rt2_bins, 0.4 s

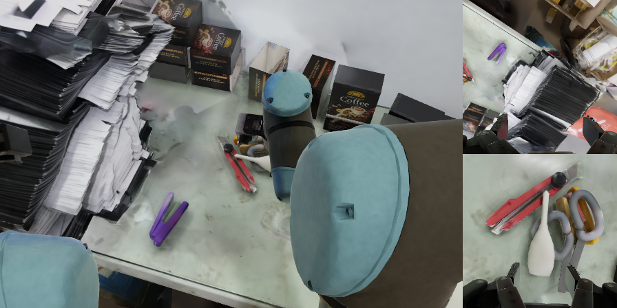R 536 -200 63, 28 -15 -95, 83 -46 32, 57. L 373 262 441, 51 -3 -86, 1 100 -3, 88. Camera -22 74 893, 58 -17 -80, -28 -96 0

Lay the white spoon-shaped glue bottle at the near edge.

0 133 125 114 128 128 128 89 128 128 128 128 128 128 0
